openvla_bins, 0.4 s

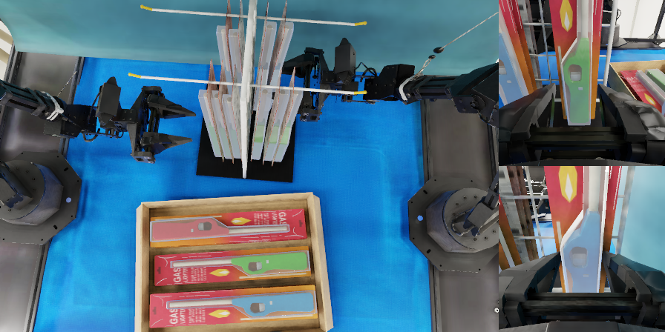R 53 -176 850, -100 -8 3, 8 -96 28, 50. L -124 -80 810, 100 7 -2, -7 96 -28, 49. Camera 916, 1 -27 -96

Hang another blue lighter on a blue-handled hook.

156 131 127 128 129 127 182 128 128 128 128 128 128 181
